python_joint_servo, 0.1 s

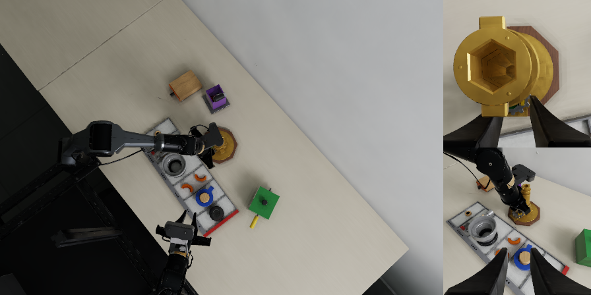R joints 35 48 -33 8 25 -11, 211 -135 257, 63 51 -58, 63 -78 0, 24. L joints -38 124 -90 12 44 -31, 409 31 67, 34 -8 -94, -23 -97 0, 29. Camera 278 -204 1387, 12 16 -98, 79 -61 0
right.servo_j([0.611, 0.835, -0.579, 0.148, 0.429, -0.196])
right.gripper.move(0.024)
left.servo_j([-0.666, 2.171, -1.578, 0.209, 0.760, -0.542])
left.gripper.move(0.029)

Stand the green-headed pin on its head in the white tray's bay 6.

left.servo_j([-0.658, 2.184, -1.579, 0.210, 0.743, -0.549])
